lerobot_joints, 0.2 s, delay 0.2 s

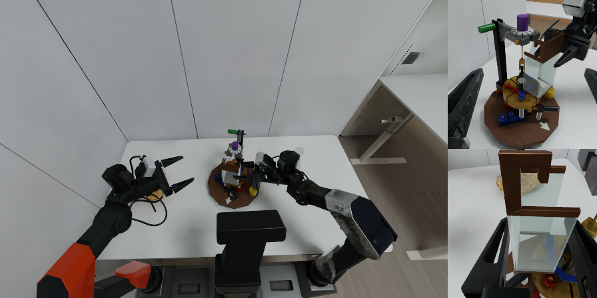R joints 32 94 -53 -32 42 -9, 294 -26 229, 27 95 -13, 96 -27 2, 47. L joints -13 71 -52 -17 -50 3, 256 147 313, 45 -89 -3, -89 -45 1, 89. Camera -75 21 831, 62 0 -79, -3 -100 -2
{"right_j1.pos": 31.6, "right_j2.pos": 94.1, "right_j3.pos": -52.5, "right_j4.pos": -32.5, "right_j5.pos": 42.3, "right_j6.pos": -9.2, "right_grip.pos": 51, "left_j1.pos": -12.8, "left_j2.pos": 71.4, "left_j3.pos": -51.6, "left_j4.pos": -17.4, "left_j5.pos": -50.2, "left_j6.pos": 3.2, "left_grip.pos": 97}

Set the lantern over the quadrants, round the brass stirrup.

{"right_j1.pos": 28.0, "right_j2.pos": 97.3, "right_j3.pos": -58.7, "right_j4.pos": -27.3, "right_j5.pos": 48.4, "right_j6.pos": -10.9, "right_grip.pos": 2, "left_j1.pos": -12.8, "left_j2.pos": 71.4, "left_j3.pos": -51.6, "left_j4.pos": -17.4, "left_j5.pos": -50.2, "left_j6.pos": 3.2, "left_grip.pos": 98}
